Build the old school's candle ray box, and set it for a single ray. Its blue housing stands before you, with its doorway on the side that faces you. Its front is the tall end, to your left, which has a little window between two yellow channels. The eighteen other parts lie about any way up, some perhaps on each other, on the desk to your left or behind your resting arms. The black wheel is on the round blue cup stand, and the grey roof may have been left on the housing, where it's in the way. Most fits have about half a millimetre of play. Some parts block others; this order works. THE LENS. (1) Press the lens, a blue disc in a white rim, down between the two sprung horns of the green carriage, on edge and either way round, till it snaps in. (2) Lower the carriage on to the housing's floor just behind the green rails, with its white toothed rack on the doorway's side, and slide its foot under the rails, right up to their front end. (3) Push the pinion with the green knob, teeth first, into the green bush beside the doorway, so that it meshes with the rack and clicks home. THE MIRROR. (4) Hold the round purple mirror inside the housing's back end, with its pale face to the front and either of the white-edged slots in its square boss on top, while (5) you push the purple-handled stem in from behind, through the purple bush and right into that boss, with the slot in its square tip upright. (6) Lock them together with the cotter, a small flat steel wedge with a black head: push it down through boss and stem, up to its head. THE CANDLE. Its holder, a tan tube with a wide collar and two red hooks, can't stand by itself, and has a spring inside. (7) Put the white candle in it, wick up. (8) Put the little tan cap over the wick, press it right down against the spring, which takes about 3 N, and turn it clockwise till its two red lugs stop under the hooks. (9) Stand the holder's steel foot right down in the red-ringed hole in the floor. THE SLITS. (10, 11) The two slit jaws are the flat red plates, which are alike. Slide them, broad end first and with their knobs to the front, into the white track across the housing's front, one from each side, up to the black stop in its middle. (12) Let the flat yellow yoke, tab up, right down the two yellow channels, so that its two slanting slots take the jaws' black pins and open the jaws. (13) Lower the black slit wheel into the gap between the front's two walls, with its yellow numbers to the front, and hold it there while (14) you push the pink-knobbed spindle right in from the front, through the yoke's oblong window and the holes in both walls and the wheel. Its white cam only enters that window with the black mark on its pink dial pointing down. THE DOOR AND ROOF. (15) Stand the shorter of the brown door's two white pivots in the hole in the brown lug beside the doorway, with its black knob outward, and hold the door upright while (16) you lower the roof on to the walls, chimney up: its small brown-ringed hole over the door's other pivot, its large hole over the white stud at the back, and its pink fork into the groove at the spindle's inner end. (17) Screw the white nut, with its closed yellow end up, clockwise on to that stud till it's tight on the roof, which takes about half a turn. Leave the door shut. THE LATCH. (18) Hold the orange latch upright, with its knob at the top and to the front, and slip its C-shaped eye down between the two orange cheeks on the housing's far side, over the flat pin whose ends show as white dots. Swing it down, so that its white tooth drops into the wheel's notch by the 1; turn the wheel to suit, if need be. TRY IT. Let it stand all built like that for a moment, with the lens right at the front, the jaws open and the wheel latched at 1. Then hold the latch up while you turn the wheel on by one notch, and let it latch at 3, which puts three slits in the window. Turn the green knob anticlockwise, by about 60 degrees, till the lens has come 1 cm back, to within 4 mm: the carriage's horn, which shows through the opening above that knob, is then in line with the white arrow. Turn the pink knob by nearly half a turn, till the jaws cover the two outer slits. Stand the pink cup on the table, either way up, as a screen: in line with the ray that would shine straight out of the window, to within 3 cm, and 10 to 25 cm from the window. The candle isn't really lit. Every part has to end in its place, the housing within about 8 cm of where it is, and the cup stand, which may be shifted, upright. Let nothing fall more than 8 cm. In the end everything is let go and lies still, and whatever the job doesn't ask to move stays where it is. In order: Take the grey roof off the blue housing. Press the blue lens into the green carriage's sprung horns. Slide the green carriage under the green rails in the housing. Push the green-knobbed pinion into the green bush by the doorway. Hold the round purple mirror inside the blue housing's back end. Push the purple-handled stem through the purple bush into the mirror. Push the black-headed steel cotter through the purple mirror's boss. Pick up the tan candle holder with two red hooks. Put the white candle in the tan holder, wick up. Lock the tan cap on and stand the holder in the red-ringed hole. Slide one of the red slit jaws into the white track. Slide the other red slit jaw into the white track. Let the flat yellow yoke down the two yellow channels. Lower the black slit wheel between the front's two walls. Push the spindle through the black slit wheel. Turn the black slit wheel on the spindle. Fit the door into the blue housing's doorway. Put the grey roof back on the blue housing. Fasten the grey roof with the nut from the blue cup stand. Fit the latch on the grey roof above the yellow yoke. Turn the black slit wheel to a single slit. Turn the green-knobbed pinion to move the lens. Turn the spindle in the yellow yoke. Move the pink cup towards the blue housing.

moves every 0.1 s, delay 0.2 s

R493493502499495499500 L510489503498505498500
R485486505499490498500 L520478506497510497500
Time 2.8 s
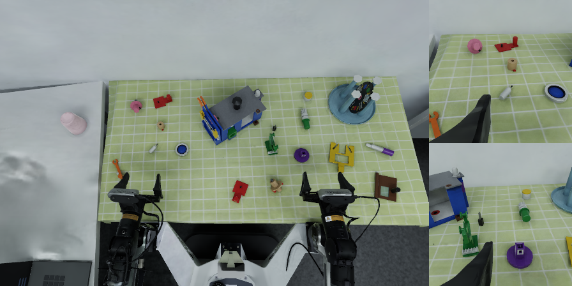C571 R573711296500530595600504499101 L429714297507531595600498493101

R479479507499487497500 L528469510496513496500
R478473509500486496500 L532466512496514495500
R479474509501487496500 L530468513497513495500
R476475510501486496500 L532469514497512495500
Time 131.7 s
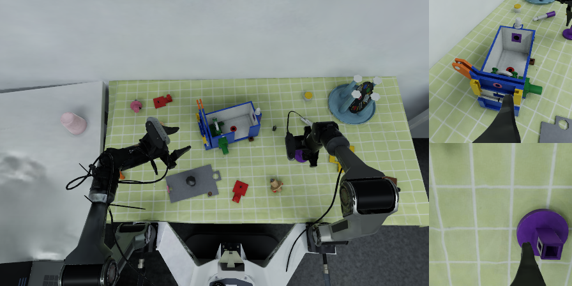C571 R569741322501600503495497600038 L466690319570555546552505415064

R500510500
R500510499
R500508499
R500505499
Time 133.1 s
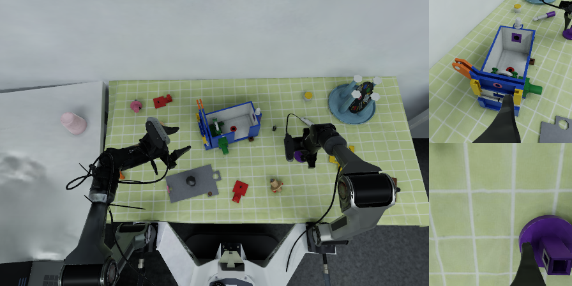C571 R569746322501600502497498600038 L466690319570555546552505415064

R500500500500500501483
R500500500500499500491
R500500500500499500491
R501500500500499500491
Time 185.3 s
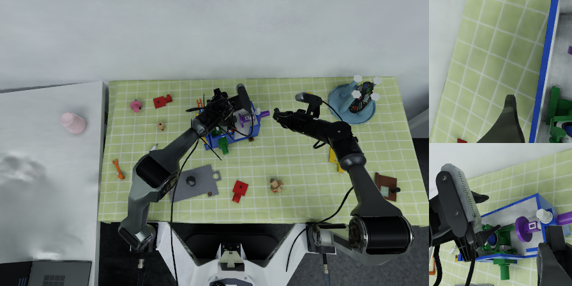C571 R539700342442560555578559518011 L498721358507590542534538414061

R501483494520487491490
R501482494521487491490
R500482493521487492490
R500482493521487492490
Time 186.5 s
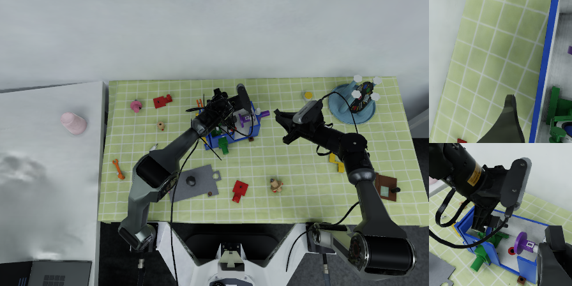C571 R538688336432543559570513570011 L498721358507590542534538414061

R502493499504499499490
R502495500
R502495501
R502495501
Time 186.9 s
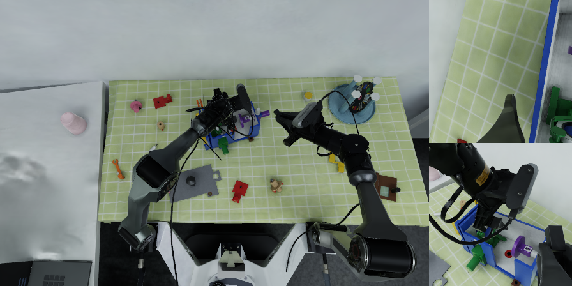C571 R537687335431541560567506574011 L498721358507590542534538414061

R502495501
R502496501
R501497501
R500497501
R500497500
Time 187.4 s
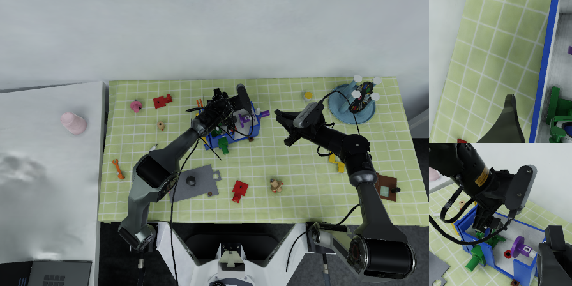C571 R538686335431540560568506573011 L498721358507590542534538414061

R500498500
hold
hold
hold
L502497498497497496500
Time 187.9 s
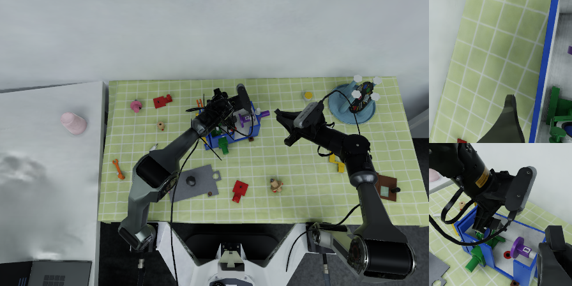C571 R538686335431540560568506573011 L498721358507591542534538414061

L504495496494494492500
L507490494491491486500
L509487492488490483500
L509484491486490482493
L511482490486490481493
L513480489486491480493
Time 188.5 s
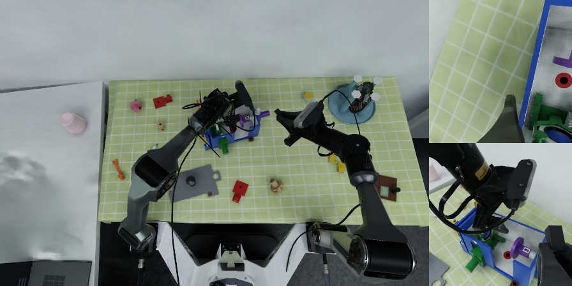C571 R538686335431540560568506573011 L502719356516592535545524414059

L514479489486491480500
L514477488486492480494
L514475488486493479495
L515474488485493479493
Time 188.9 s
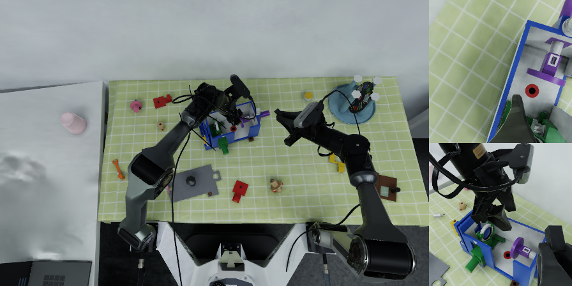C571 R538686335431540560568506573011 L506713353532592524557501418049

L515472488485494479495
L514473487485493480494
L514474487485493480495
L514475487485493480493
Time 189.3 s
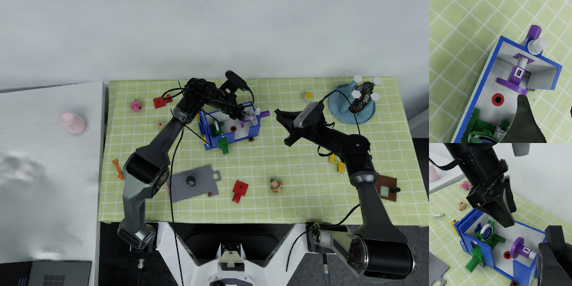C571 R538686335431540560568506573011 L511706350550585513562476425041

L515477486485494480495
L515478485484494480494
L515477486485494480500
L515475488485493479500
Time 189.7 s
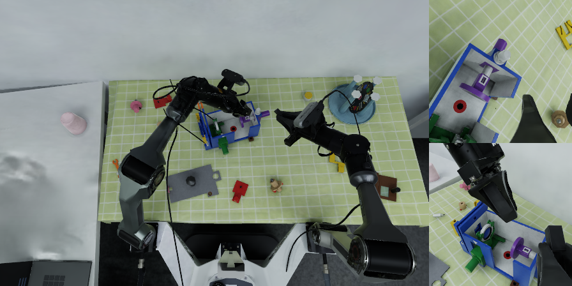C571 R538686335431540560568506573011 L516698345566575506560452436032

L515474490486493479500
L513474492486492479500
L512474493486492480500
L510474496486491480500
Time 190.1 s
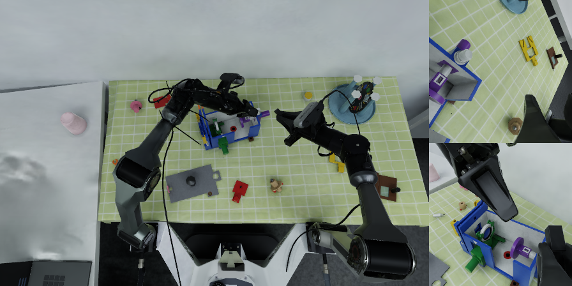C571 R538686335431540560568506573011 L521691341580560500552430451029

L509473497486491480500
L506474499486490480500
L504475501486489481500
L502482503490492487500
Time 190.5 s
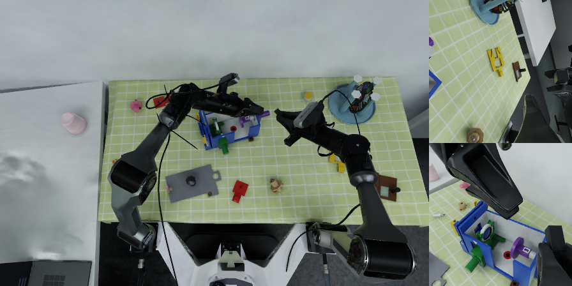C571 R538686335431540560568506573011 L524684338591542500540414468029

L500489504495496492500
L499494503498498496500
L499497502
L499497502
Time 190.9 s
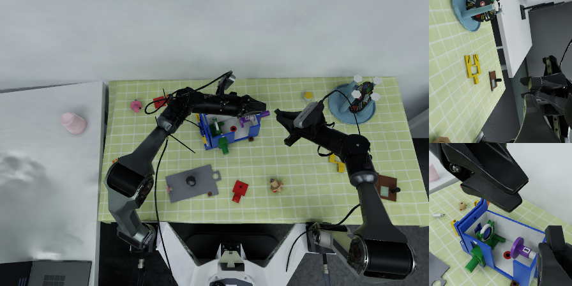C571 R538686335431540560568506573011 L526679338595531504531407480029

L499497502
L499497502
L499499501
hold
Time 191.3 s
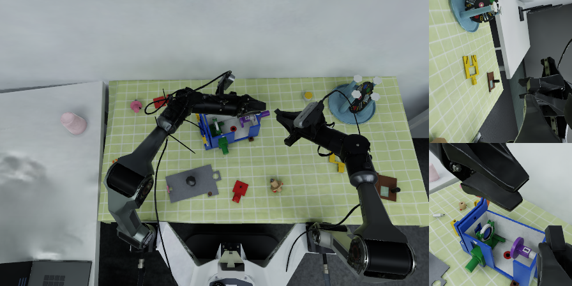C571 R538686335431540560568506573011 L526678338595530505530407481029

hold
hold
L508504500500501499500
L515507500
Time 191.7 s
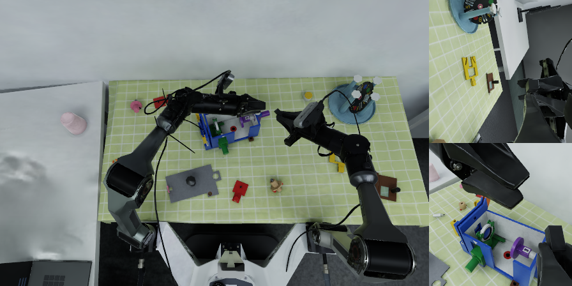C571 R538686335431540560568506573011 L525678339595529505530406481029

L515508501
L517509501
L517506501500501499500
L516505502
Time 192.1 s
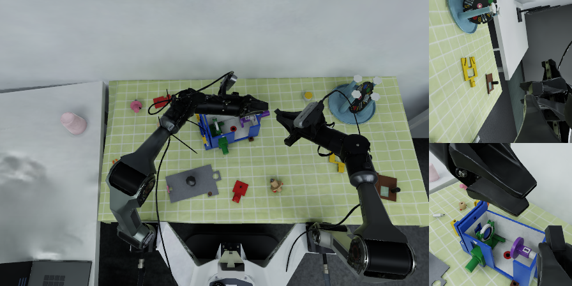C571 R538686335431540560568506573011 L528680339596529505529406481029

L513504501
L512503501
L512503501
L513502501
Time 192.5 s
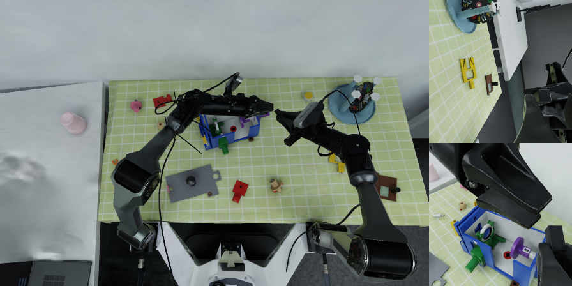C571 R538686335431540560568506573011 L532682339596528504528406481029

L512503501
L511503500
L508502500
L506501500
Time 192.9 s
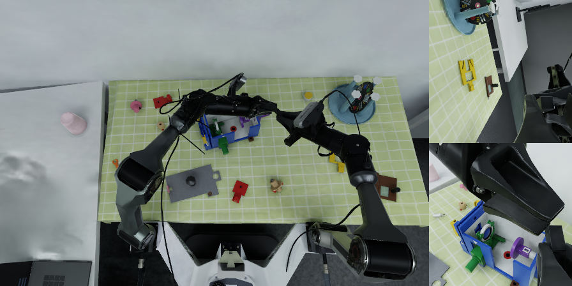C571 R538686335431540560568506573011 L535682339596528505528406480029

L504501500
L504501500
L504501500
L504501500
L503501500
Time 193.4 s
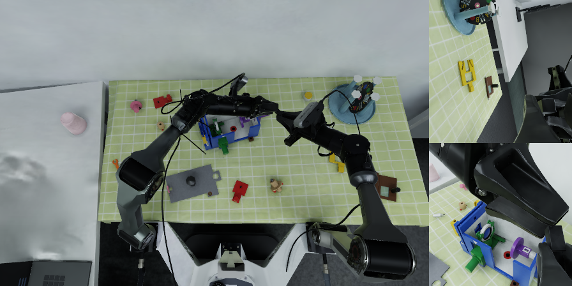C571 R538686335431540560568506573011 L535682339596528505528406480029

L502501500
hold
hold
hold
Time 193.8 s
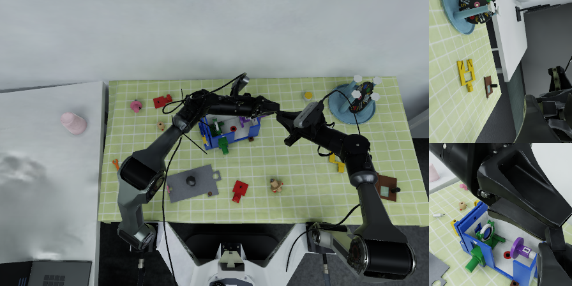C571 R538686335431540560568506573011 L536683339596528504528406481029

hold
L501501499
L503502498
L504502497
L504503497
L502503498
L501502499
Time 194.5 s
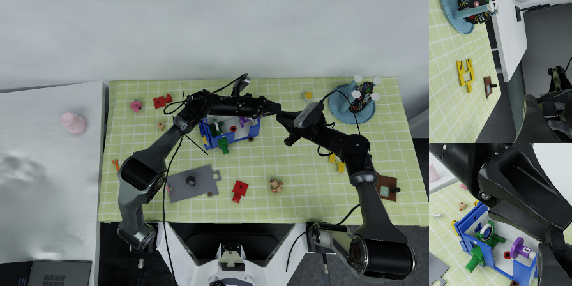C571 R538686335431540560568506573011 L537683339596528504528406481029

L500502499500500500471
L500502499500500500471
L500502499500500500486
L500501499500500499490
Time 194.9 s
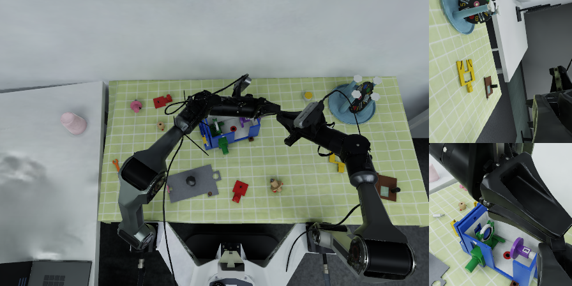C571 R538685335431540561568505573011 L538683339596528505528406481013

L500501499500500499490
L500501499500500500490
hold
hold
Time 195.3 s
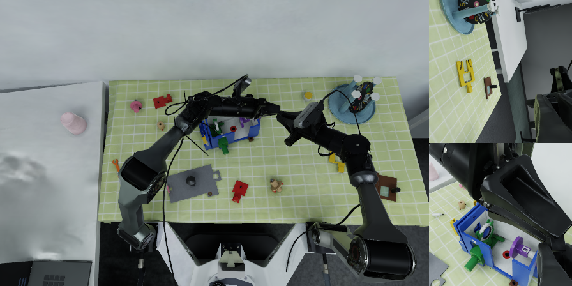C571 R538686335431540561568505573011 L538683339596527505528406481011

hold
hold
R499500501500500501514
R499500500500500501514
R500500500500500501510
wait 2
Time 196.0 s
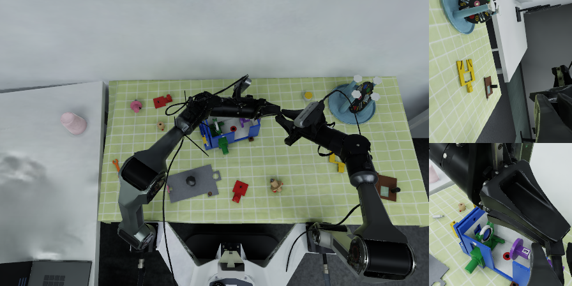C571 R538685335431539561568506573023 L538684338596528505528406481011

R500502500 L499498501
R503501498
R506499496 L499498501
R510497492 L499498501
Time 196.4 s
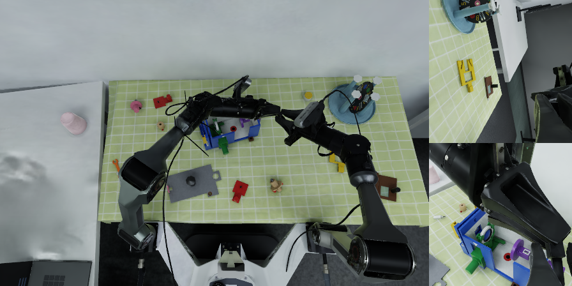C571 R538685335431539561568506573023 L538684338596528505528406481011

R512496489 L499498501
R509496490
R508497491
R508497492
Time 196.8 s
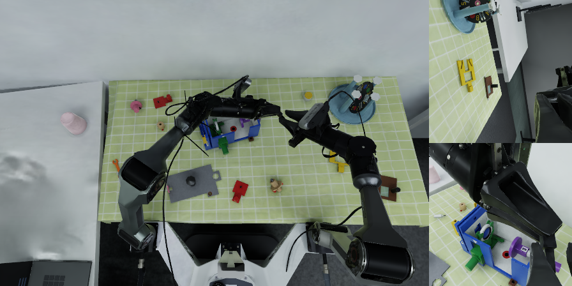C571 R541684333431538561568505574023 L538684338596528505528406481011

R508497492
R507497492
R507498492
R507498493
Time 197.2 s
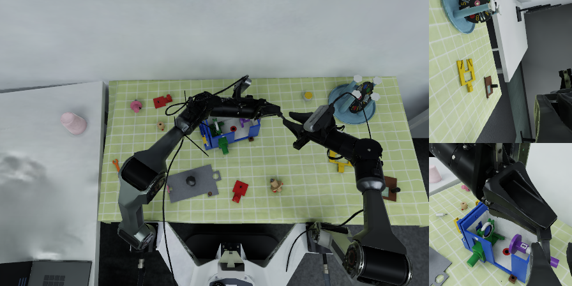C571 R543682331430538561567505574023 L538684338596528505528406481011

R506499494
R503499496
R502500497
R501500498
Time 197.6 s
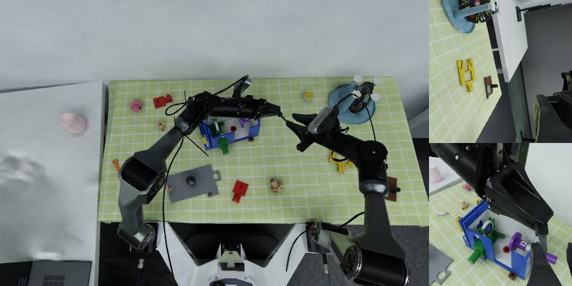C571 R545681330430538561567505574023 L538684338596528505528406481011

R501500498
R501500498
hold
hold
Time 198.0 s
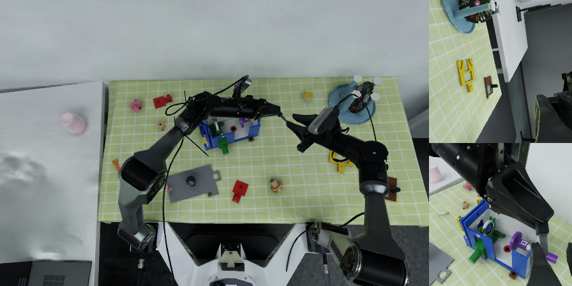C571 R545681329430539561567505574023 L538684338596528505528406481011

hold
hold
L498503502505502502490
L495506504510504505490
L492511506516507508490
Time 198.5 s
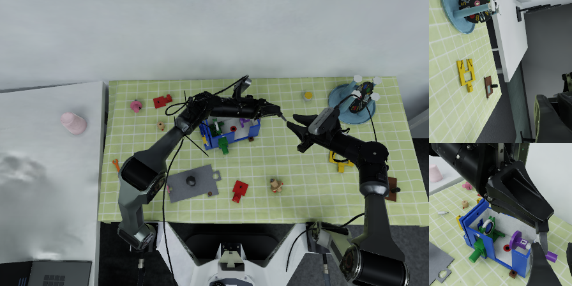C571 R545681329431539561568506574023 L538683338596528505528406481011

L490516507519508510490
L489521507520510511490
L489523507520510512490
L488523507519510513490
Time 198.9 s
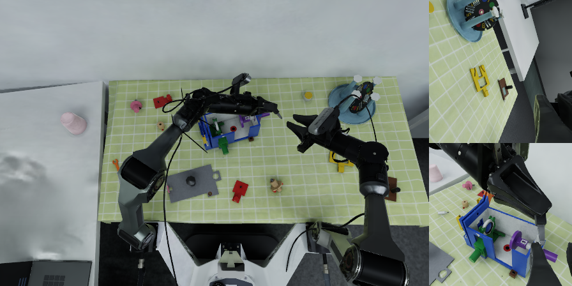C571 R545681329431539561568506574023 L535684341594534505533413462011

L487522507519510513490
L487522507519510512490
L487523508519510512490
L487523509520510512490
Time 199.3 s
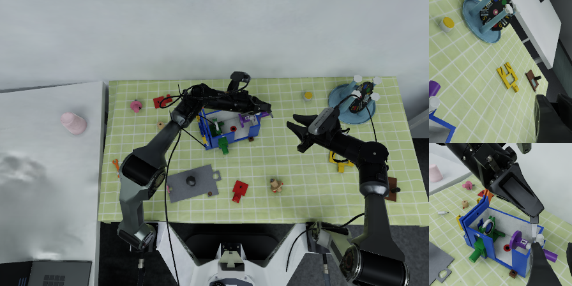C571 R545681329431539561568506574023 L531689344590544505538430440011

L487522509520510513490
L487522509520510513490
L487522509519510513490
L487522509519509512490
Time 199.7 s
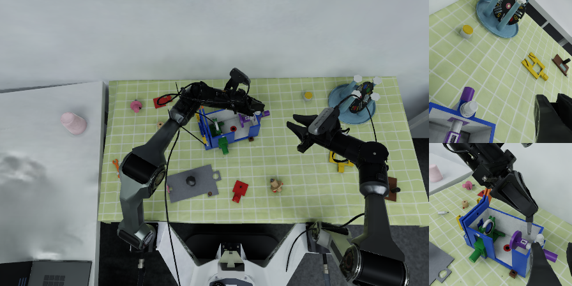C571 R545681329431539561568506574023 L527694348584553508538451422011

L487522510519509512490
L487524511519509512490
L486526511519508512490
L489532509516507511490
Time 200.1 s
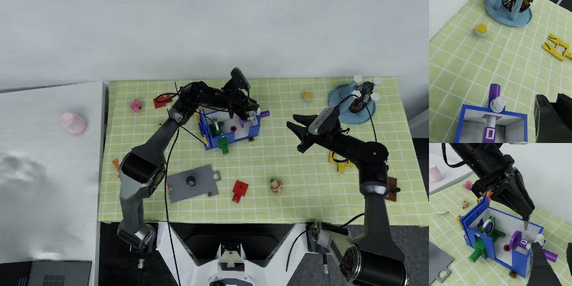C571 R545681329431539561568506574023 L523699350579560512533475409011

L492534507513506509490
L495530505509505507490
L497527503505503505490
L498525502502501503490
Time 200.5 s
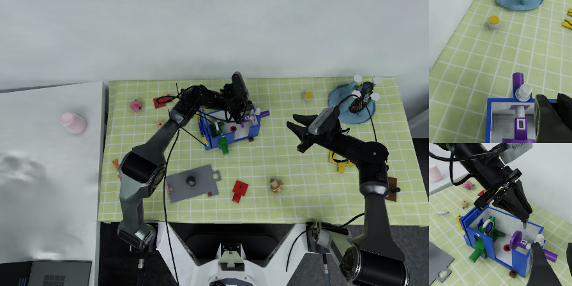C571 R545681329431539561568506574023 L520706353574565518526496404011

L499524501
L499522500
L500518499
L500517499
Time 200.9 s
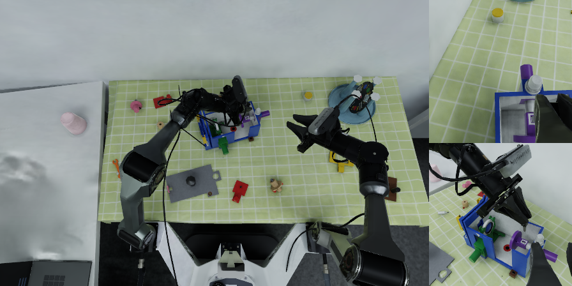C571 R545681329431539561568506574023 L519711354572566520524502403011

L501517499
L501519499
L500519499
L500516498
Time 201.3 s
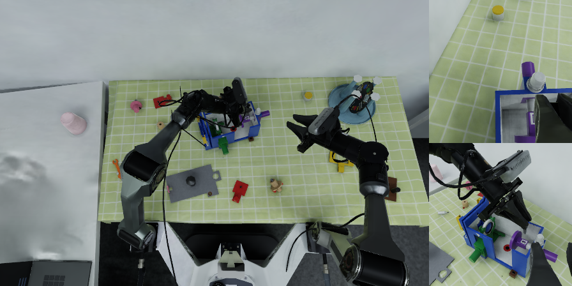C571 R545681329431539561568506574023 L519713355572566520524502403011

L500513498
L500511498
L500510498
L500510498
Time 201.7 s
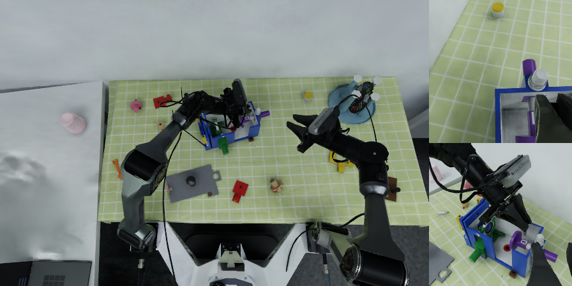C571 R545681329431539561568506574023 L519715355572566520524502403011

L500509498
L500506499
L500502499
hold
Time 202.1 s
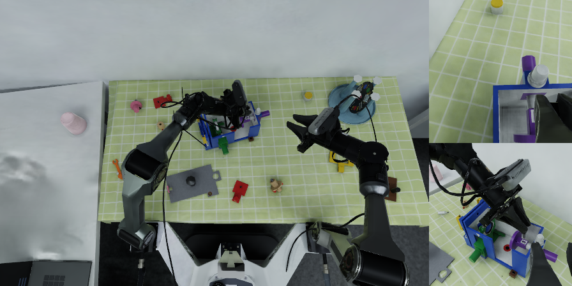C571 R545681329431539561568506574023 L519717354572567519525500403011

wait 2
L501502500501500500490
L501506500503500499490
L501507500
L501507500
